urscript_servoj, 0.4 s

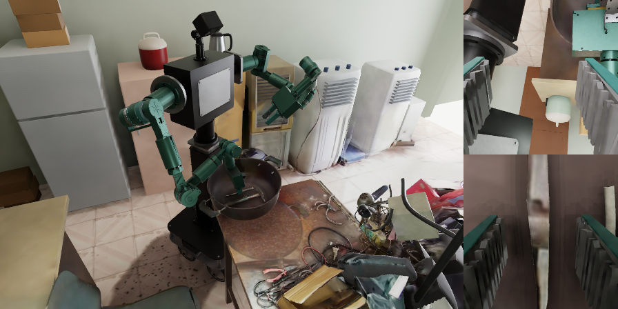R joints -66 78 38 -111 26 100 18, 281 -114 77, 11 22 -97, 84 -54 -3, 36. L joints 11 82 -47 -81 -107 105 -144, 308 84 397, -53 -44 -72, 72 -68 -12, 45. Torso joints 10. Base. Camera 871 -998 1015, -48 67 -56, 81 58 0
servoj([-1.1527, 1.3665, 0.6717, -1.9364, 0.4498, 1.7431, 0.3116]) # right
rq_move(141) # right
servoj([0.1998, 1.4274, -0.8138, -1.4103, -1.8727, 1.8245, -2.5052]) # left
rq_move(110) # left
set_torso([0.010])
set_base([0.000, 0.000, 0.0000])

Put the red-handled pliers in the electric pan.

servoj([-1.1339, 1.3678, 0.6805, -1.9724, 0.4685, 1.7896, 0.3271]) # right
rq_move(139) # right
rq_move(108) # left
set_base([0.000, 0.000, -0.0001])
